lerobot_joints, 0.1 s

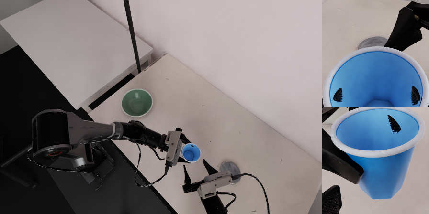R joints 27 88 -28 -52 -35 30, 268 -42 114, 47 78 -42, 85 -52 -1, 78. L joints -27 92 -33 55 -45 -32, 285 7 130, 39 -83 -40, -90 -43 1, 62. Camera 142 19 751, 31 30 -90, 69 -72 0
{"right_j1.pos": 27.0, "right_j2.pos": 87.5, "right_j3.pos": -27.8, "right_j4.pos": -51.8, "right_j5.pos": -35.5, "right_j6.pos": 29.7, "right_grip.pos": 84, "left_j1.pos": -26.9, "left_j2.pos": 91.9, "left_j3.pos": -33.5, "left_j4.pos": 55.5, "left_j5.pos": -44.5, "left_j6.pos": -32.2, "left_grip.pos": 66}

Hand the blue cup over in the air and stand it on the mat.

{"right_j1.pos": 29.8, "right_j2.pos": 91.2, "right_j3.pos": -30.3, "right_j4.pos": -47.1, "right_j5.pos": -35.3, "right_j6.pos": 24.9, "right_grip.pos": 81, "left_j1.pos": -26.9, "left_j2.pos": 91.9, "left_j3.pos": -33.5, "left_j4.pos": 55.5, "left_j5.pos": -44.5, "left_j6.pos": -32.2, "left_grip.pos": 65}
